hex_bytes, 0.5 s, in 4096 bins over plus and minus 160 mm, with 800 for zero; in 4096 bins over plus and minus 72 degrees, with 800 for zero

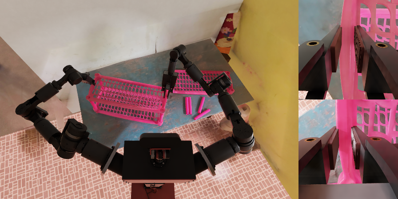R 130 1132 635, -7 96 -27, -98 -1 21, 16. L -438 1127 744, 7 93 35, 98 0 -20, 16. Camera 1408, 0 88 47, 100 0 0

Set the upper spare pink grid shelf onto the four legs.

7F080B81E7FF8017F4FFF7E8803836800800801FFF
